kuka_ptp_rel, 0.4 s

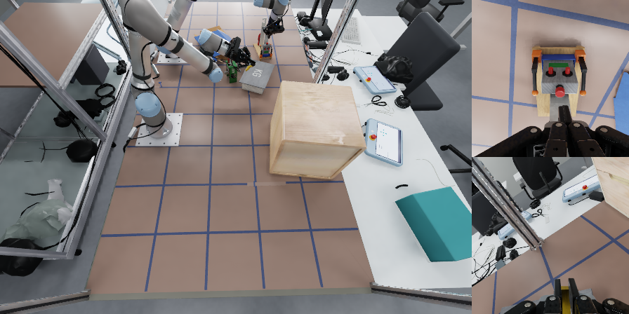R joints 117 -73 123 -200 -117 45, 560 -79 243, 88 -6 -47, -29 -85 -44, 11. L joints -93 -126 -67 -84 111 75, 704 303 181, -7 36 -93, -98 -19 0, 1. Camera 421 -1124 993, 3 49 -87, 100 -3 2

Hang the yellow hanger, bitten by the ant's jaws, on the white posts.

R: PTP_REL {A1 6.46, A2 2.81, A3 -1.89, A4 -11.89, A5 -5.07, A6 10.85}
R: GRIP(0.4)
L: GRIP(0.0)
